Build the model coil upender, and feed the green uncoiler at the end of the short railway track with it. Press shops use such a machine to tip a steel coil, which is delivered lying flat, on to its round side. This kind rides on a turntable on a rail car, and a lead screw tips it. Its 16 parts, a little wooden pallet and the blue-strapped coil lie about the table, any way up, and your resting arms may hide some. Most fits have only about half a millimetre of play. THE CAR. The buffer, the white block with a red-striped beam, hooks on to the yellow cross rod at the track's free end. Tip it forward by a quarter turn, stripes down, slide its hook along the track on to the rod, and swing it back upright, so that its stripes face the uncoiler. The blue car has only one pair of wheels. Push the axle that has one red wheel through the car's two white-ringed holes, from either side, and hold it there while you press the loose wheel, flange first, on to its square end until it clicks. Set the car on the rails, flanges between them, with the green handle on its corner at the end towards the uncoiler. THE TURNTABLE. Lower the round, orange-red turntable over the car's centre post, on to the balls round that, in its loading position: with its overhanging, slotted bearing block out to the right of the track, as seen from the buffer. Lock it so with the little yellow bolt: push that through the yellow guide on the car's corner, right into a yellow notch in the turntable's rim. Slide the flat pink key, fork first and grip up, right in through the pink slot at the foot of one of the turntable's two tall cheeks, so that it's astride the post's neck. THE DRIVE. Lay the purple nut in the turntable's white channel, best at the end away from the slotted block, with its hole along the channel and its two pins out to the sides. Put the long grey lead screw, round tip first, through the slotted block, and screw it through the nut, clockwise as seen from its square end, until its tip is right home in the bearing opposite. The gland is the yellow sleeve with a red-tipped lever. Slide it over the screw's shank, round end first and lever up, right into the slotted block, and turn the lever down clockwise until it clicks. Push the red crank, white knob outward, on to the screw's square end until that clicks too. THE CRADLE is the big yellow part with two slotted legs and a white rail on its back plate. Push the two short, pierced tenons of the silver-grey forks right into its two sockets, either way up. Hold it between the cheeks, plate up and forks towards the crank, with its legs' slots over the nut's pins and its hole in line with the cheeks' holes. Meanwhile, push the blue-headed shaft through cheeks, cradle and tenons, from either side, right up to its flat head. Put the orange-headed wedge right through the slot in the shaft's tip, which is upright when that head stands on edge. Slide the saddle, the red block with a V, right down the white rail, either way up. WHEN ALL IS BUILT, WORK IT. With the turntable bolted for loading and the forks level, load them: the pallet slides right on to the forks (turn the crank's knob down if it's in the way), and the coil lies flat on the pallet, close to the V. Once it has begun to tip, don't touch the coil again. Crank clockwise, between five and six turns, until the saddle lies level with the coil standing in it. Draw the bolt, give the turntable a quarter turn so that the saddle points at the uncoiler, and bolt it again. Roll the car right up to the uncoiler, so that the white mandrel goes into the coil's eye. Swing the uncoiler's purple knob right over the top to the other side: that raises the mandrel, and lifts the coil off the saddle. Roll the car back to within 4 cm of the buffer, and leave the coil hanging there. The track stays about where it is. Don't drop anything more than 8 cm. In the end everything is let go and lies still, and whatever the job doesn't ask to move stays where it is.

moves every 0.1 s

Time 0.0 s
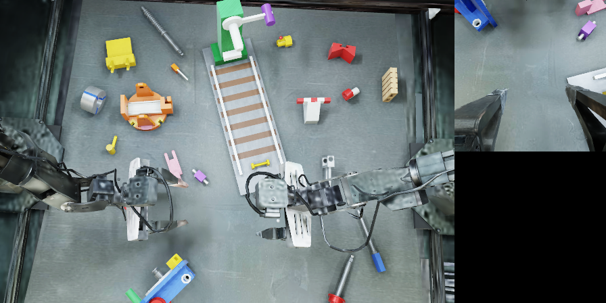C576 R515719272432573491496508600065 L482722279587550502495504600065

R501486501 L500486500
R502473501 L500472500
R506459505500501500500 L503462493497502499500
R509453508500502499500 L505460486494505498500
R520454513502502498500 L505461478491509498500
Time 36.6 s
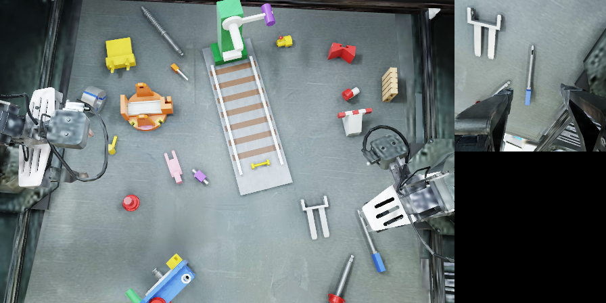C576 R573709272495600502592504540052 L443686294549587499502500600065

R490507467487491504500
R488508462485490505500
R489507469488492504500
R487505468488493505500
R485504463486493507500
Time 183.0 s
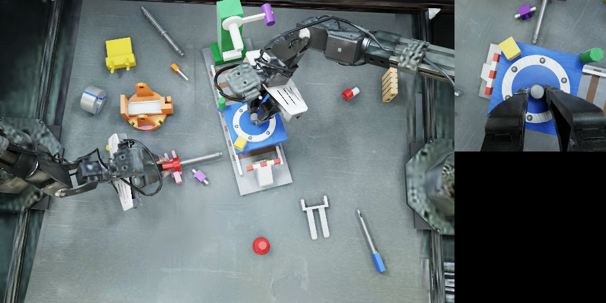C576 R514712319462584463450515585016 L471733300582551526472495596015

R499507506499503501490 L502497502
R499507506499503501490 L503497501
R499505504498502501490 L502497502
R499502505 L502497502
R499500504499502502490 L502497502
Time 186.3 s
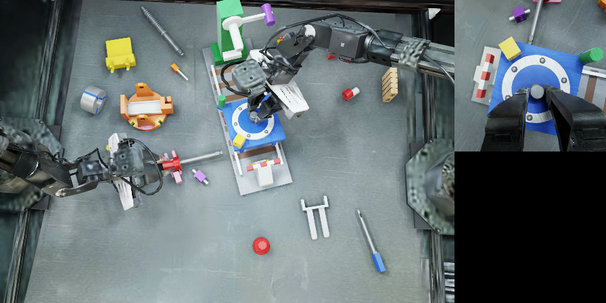C576 R514714321455580461451514586016 L472733301582551527472495596015

R500506499 L502498500
R501508499 L502497500
R501509499 L502498501
R501507498 L502498500
R501506498 L501498501
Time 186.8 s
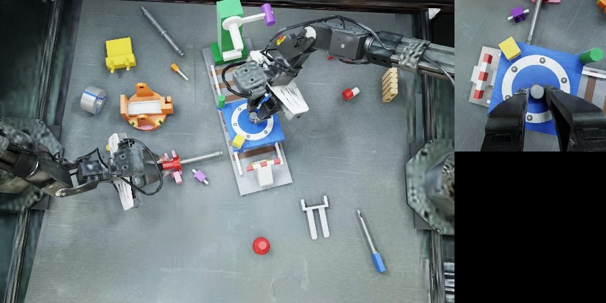C576 R514715321454580462451513586016 L472733300582551527472495596015

R501506498 L501498501
R501506499 L501498501
R501506499 L501498501
R501506498 L501498501
R501506499 L501498501
R501506499 L502497501
R501506499 L501498501
R501506498 L501498501
R501506499 L501498501
R501504499 L501498501
R501504499 L502497501
R502504498 L501498501
R501504499 L501498501
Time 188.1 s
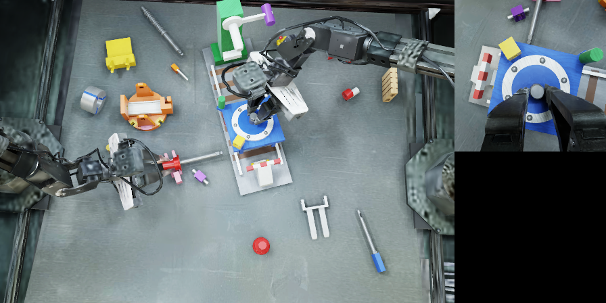C576 R514716321454580462451514586016 L472733300582551527472495596015

R501503499 L502498501
R501503499 L501498501
L501498501
R500502499 L502498500
R501502499 L501498501
L502498500
L501498501
L501498501
R500502499 L501498501
L501498501
L501498500
L502498500
L501498501
L502498500
L502498500
L501498501
L501498501
L501498501
L501498501
L501498501
L502497500
L501498501
L502498500
L502498500
L502498500
L501498500
L501498500
L501498500
L502498500
L501498500
L502498500
L502498500
L501498500
L502498500
L502498500
L502498500
L501498500
L502498500
R500502499 L502498500
R500505500 L502498500
R501506500 L501498500
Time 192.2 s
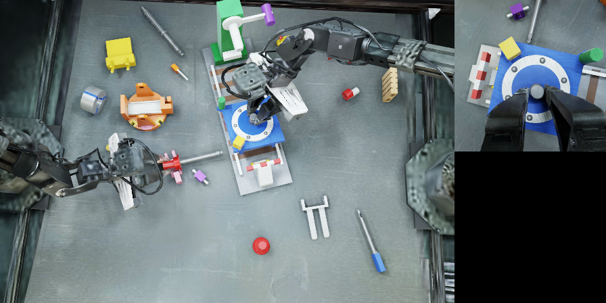C576 R514717321455580462451514586016 L472733301582551527472495596015

R502508499 L501498500
R502509499500500499490 L502498500
R502508499 L501498500
R502505499 L502498500
R503505499 L502498500
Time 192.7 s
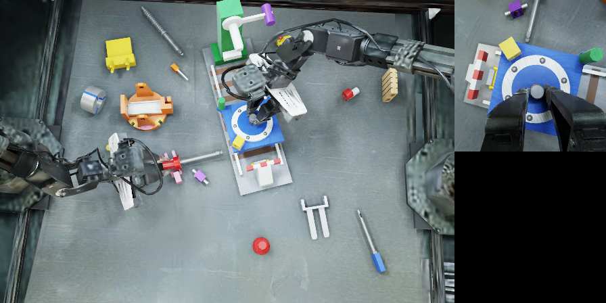C576 R514719321454580462451513586016 L472733301582551527472495596015

R503505498 L502498500
R503504498 L502498500
R503505498 L502498500
R502504498 L501498500
R503503499 L501498501
R502503498 L502498500
R503504499 L501498500
R503503499 L501498500
R503503499 L501498500
R503504499 L502498500
R503504498 L502498500
R503504499 L502498500
R501502499 L501498500
R502502499 L502498500
R502504498
R502503499
R502503499 L501498501
R502503499
R502503499
R502503499 L501498500
R502503499
R502503499 L501498500
R502503499
R503503500
R504503501
R505503502
R506503502500500498490
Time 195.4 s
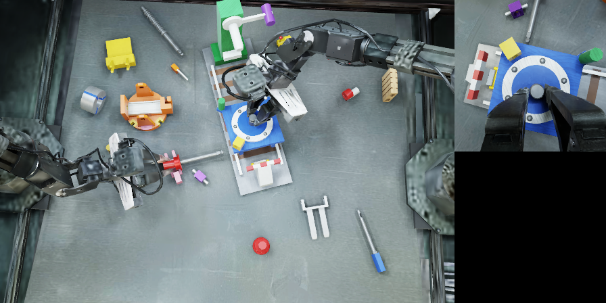C576 R514719321454580462451513586016 L472732301582550527472495596015

R507503503
R508503503
R508504504501500497490
R506504504502500496490
R505505504502500495490
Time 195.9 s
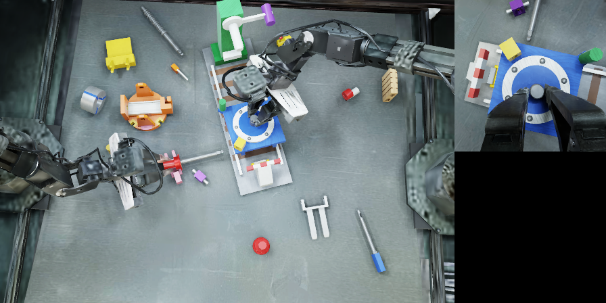C576 R514719320456581462450513586016 L472732301582550527471495596015

R505505503502500494490
R505506505501501494490
R505506505501501494490
R505505505501501495490
R505506504500501496490
